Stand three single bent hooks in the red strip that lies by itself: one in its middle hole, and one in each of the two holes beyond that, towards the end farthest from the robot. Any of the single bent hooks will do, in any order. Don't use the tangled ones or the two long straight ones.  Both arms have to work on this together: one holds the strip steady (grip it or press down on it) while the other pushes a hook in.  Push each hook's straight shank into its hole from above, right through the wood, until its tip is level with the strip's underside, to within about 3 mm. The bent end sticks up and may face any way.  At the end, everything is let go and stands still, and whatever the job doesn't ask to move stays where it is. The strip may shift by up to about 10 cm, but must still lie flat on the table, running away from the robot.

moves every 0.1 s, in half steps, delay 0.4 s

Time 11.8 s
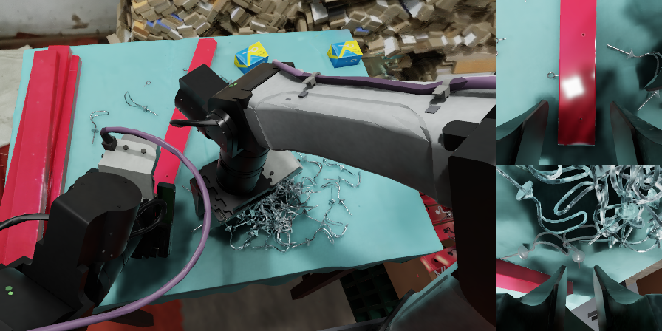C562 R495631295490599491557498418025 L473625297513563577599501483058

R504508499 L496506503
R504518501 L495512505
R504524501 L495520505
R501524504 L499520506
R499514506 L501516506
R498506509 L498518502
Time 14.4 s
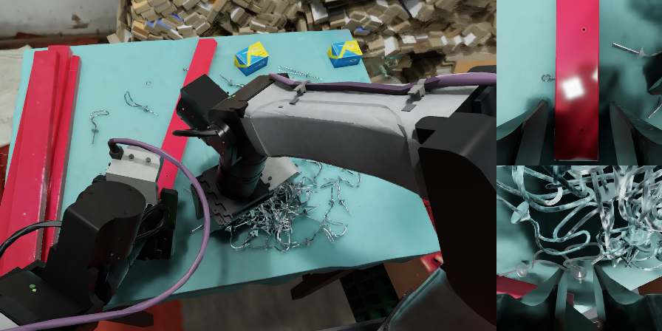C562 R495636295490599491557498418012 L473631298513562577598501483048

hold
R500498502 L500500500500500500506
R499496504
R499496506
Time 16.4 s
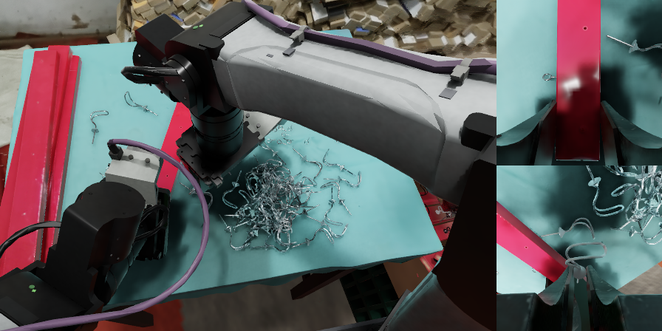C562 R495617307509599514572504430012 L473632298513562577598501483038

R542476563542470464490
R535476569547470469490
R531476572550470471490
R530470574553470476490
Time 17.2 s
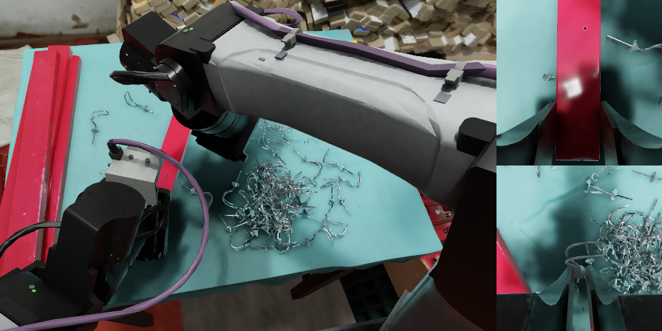C562 R506616321531582548589494454012 L473632298513562577598501483038

R516444597566474494490
R514438597567474498490
R512428597569474502490
R507422596572474505490
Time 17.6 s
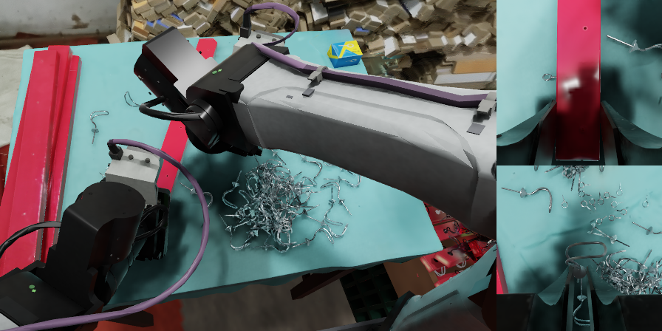C562 R510616329526568569595493471012 L473632298513562577598501483038

R503414595572472507490
R497410594574470513490
R491408593574468515490
R483418595572468515490
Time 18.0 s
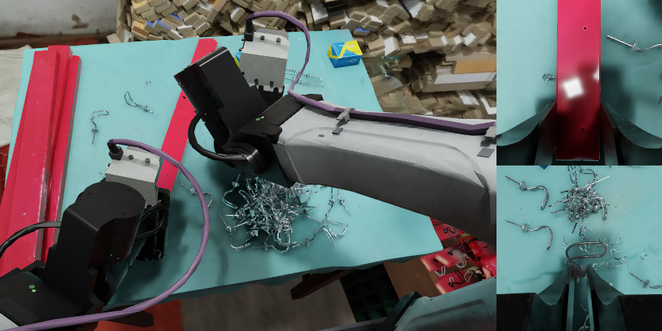C562 R515618338518551584598492484012 L473632298513562577598501483038

R476432590568468514490
R475432565555474514490
R464428547545480514490
R455428535537486516490
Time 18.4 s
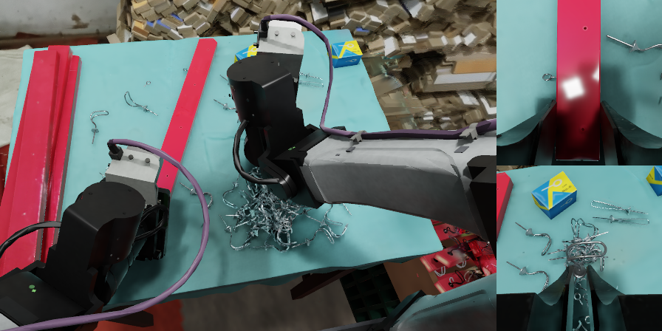C562 R518615350506530595600495496012 L473632298513562577598501483038

R455444533531490515490
R464448527525494514490
R476452515520496511490
R481456506518496509490
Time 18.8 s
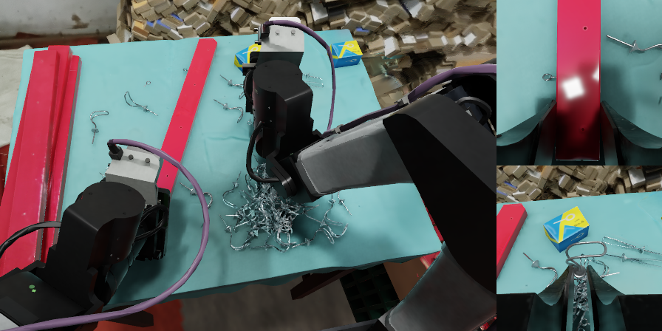C562 R516615358497516599600496504012 L473632298513562577598501483038

R484462503516496509490
R486466501514496508490
R487472498512496508490
R489478496509496506490
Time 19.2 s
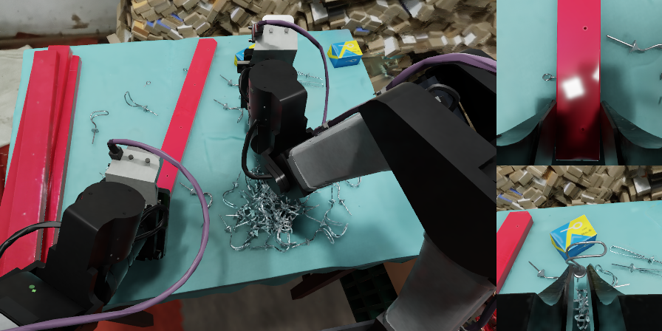C562 R514616361496515599600495505012 L473632298513562577598501483038

R491480496509496506490
R491482496509496506490
R489480496509496506490
R489480496509496506490
R491480496509496506490
R491480496509496506490
R489478498509496506490
R490476500509496506490
R492478501507498505490
R496484501505500503490
R500490500
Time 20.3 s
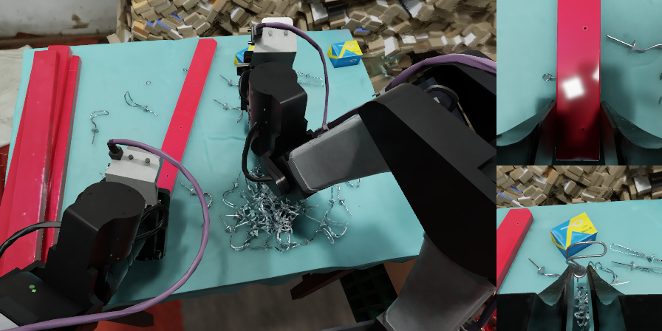C562 R514616360495514599600495506012 L473632298513562577598501483038

R500492500
R502494502
R502494502
R502494502
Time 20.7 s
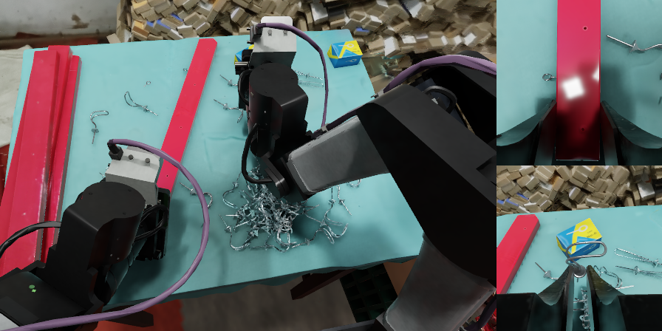C562 R512614360494512599600497507012 L473632298513562577598501483038

R502494502
R502494502
R502494500
R502496500
R500496500
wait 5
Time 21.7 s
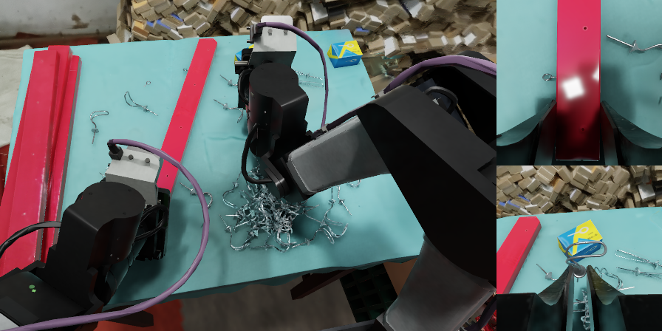C562 R512614360493511599600497507012 L473632298513562577598501483038

hold
R488502514500498498490
R477504529500494498490
R457504553501488494490
R443516567498484490490
R453538555492486487490
R453554553489484482490
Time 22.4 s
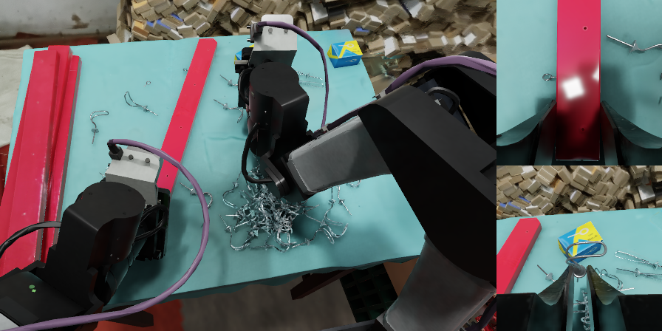C562 R512612361493510599600498507012 L473632298513562577598501483038

R451556556489482482490
R448554560491482481490
R455556555489486486490
R466558545489490486490
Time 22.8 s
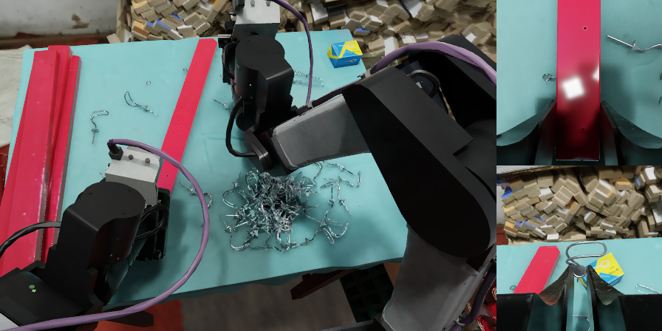C562 R503608370487505599599497513012 L473632298513562577598501483038

R473558540488494488490
R477558533488496490490
R484556525488496490490
R486558521490496492490
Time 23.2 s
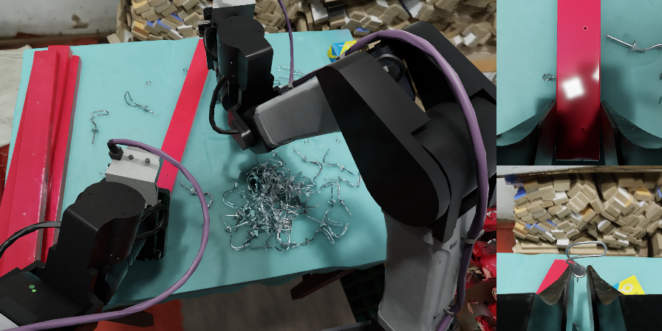C562 R495609378481505598598494520012 L473632298513562577598501483038

R487558519490498492490
R485560519490498492490
R485558517490498492490
R487556519491498494490
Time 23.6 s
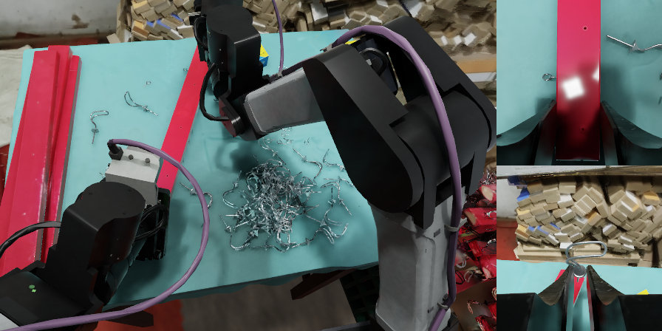C562 R492609382480506598598493521012 L473632298513562577598501483038

R487554517491498494490
R490554512491498494490
R491552508491498494490
R493552505491498494490
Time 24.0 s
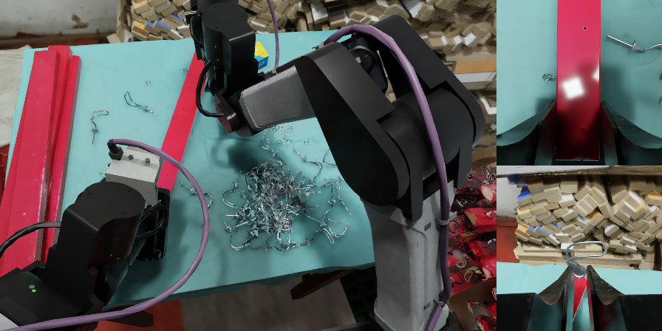C562 R491611384480507598598492521012 L473632298513562577598501483038

R493552505491498494490
R495552505491500494490
R493550505493498493490
R496546503493498493490
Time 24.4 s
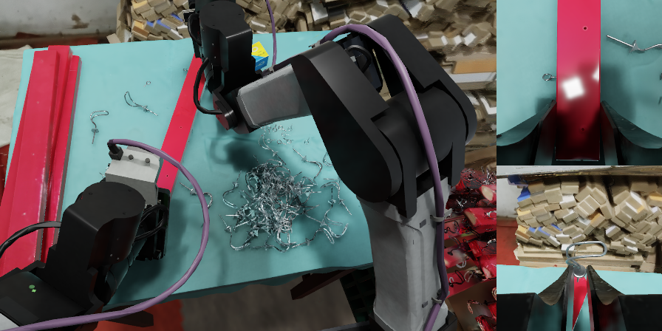C562 R490611385480507598598492521012 L473632298513562577598501483038

R498530500495500495490
R498508500
R496494503
R496494501
hold
